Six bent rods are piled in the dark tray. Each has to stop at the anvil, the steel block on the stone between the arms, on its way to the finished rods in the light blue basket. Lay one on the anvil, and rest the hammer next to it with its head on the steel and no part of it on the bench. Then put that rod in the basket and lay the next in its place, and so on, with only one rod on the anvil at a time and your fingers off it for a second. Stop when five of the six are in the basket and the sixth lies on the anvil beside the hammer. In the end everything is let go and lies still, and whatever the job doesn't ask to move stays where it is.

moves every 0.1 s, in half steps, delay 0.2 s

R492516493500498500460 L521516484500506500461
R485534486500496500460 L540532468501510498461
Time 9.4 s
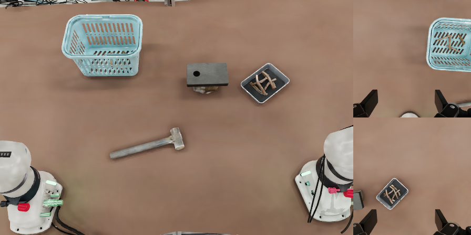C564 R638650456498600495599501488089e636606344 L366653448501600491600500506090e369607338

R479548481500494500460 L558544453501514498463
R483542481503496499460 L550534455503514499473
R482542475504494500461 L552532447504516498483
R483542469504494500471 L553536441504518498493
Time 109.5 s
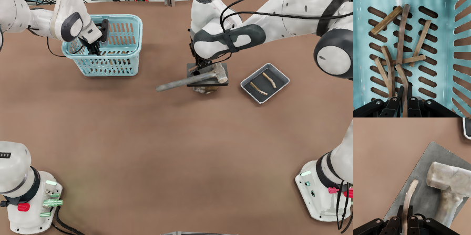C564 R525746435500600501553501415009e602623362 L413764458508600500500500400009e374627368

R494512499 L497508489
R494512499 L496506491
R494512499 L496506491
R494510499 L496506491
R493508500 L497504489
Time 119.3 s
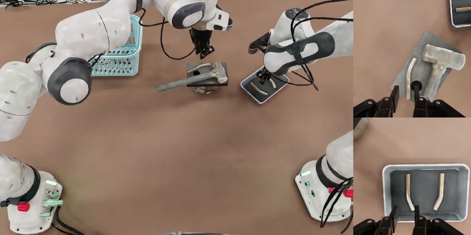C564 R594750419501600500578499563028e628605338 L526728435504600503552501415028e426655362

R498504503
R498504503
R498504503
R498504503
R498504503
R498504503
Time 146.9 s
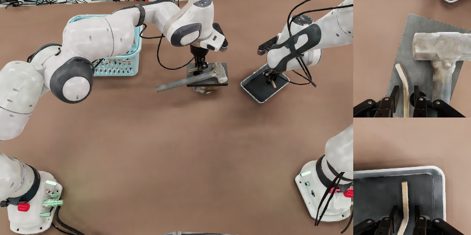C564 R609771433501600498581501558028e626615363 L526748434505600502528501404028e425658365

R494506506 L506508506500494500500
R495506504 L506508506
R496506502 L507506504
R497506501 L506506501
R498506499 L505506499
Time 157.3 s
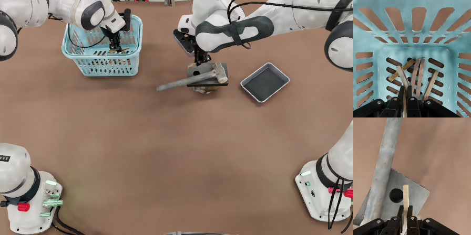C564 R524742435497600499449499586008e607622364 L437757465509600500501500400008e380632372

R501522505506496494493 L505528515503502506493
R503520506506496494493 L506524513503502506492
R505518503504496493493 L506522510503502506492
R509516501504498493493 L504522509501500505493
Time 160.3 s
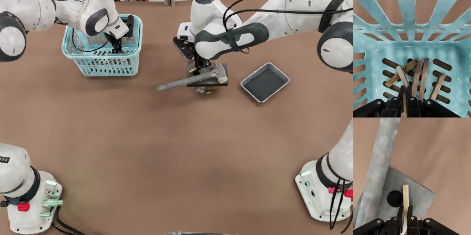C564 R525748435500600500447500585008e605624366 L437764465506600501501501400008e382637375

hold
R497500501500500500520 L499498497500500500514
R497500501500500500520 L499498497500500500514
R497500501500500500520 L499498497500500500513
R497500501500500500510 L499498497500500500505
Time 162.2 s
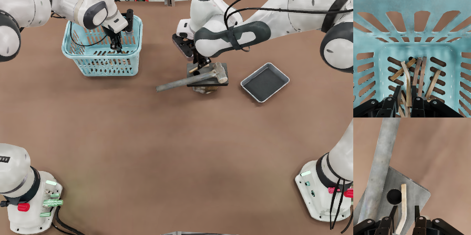C564 R524742435500600503447498585028e606622364 L437752465505600501500501400021e381632371

R508410491493500500529 L504352498496502495539
R506414490491500499520 L505356499497502494539
R506414490491498499511 L508360502497504494536
R503414490491498499500 L509360505497504494527
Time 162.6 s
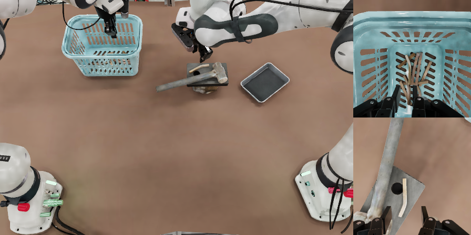C564 R524727436501600504448497585059e608618359 L436725465503600502502502400033e380622362

R502440492492496502500 L510404506495504492518
R502464492492496502500 L512448507496504491508
R503486490490496501500 L512486507496504491500
R503498490490496501500 L512506507496504491500
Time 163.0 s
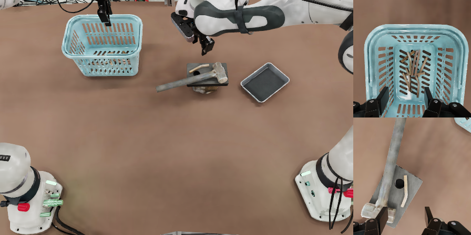C564 R524717436501600505449497586061e610616356 L436707464502600502502502400061e380618357

R503498490490496501500 L514508508496504491500
R501498491490496501500 L514508508495504492500
R500498496492496502500 L511506509497504494500
R498498499495496501500 L510502511
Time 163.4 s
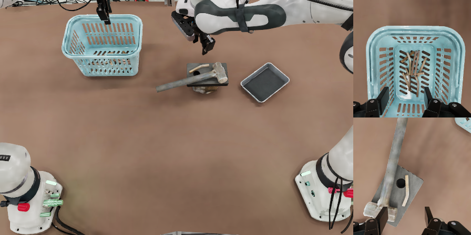C564 R525717435501600502448499586061e610615356 L436707464504600501502501400060e380618357

L508500510
R496502500 L505498508
R496504500 L502496504
R496504500 L500498500
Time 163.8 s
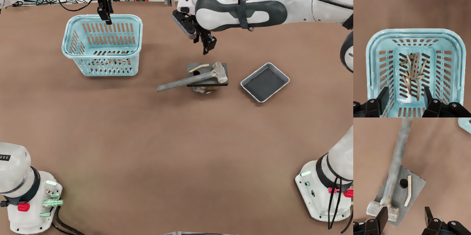C564 R525716435501600500447500585061e610615356 L437708465506600500500500400060e380619359

R499504502
hold
hold
hold
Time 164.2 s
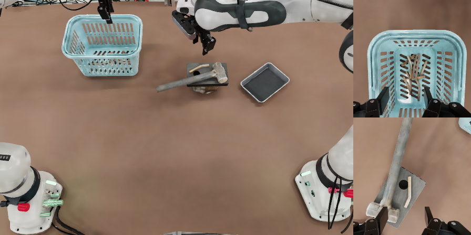C564 R525717434501600500447501585061e610616357 L437708465507600500500500400060e380619359

hold
hold
hold
hold
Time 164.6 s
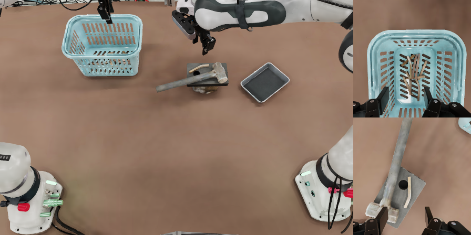C564 R525716435501600500447501585061e610616357 L437708465507600500500500400060e380619359

hold
hold
hold
hold
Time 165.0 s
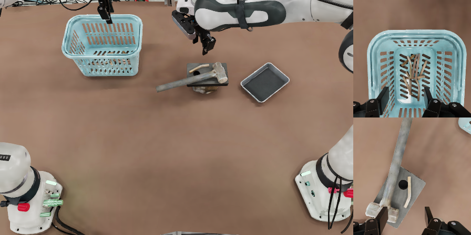C564 R525716435501600500447501585061e610616357 L437708465507600500500500400060e380619359

hold
hold
hold
hold
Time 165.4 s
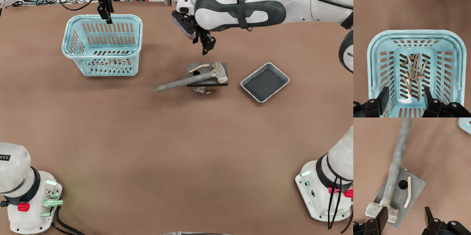C564 R525716435501600500447501585061e610616357 L437708465507600500500500400060e380619359

done
